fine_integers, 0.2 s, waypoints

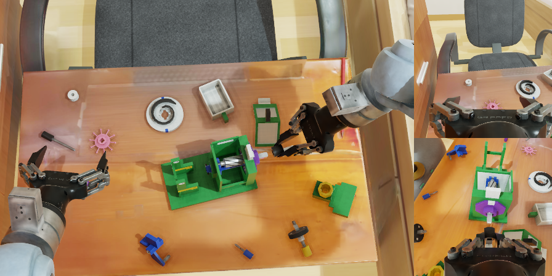R 407 -153 65, -11 54 -84, 96 27 5, 19. L 408 210 131, 79 -13 -60, -15 -99 2, 104. Camera 102 -2 1099, 31 -2 -95, -5 -100 0
40680,-15289,6542,-15906,-21324,-5288,1878,40828,20952,13070,27299,-1942,13602,10360

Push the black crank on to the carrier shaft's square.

40361,-15095,6377,-16380,-20077,-5455,556,40827,20952,13070,27299,-1942,13602,10360
